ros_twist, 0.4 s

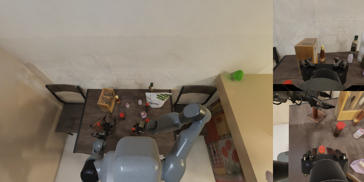R 306 14 162, 12 53 -84, 98 -21 0, 39. L 414 229 204, 95 -11 -29, -12 -99 -1, 89. Camera 34 -47 1394, 48 3 -88, 2 -100 -2

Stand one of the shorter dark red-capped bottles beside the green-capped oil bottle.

right_twist: {linear: {x: 0.000, y: 0.003, z: 0.002}, angular: {x: 0.01, y: 0.00, z: 0.01}}
right_gripper: {position: 0.000}
left_twist: {linear: {x: 0.000, y: 0.000, z: 0.000}, angular: {x: 0.00, y: 0.00, z: 0.00}}
left_gripper: {position: 0.089}
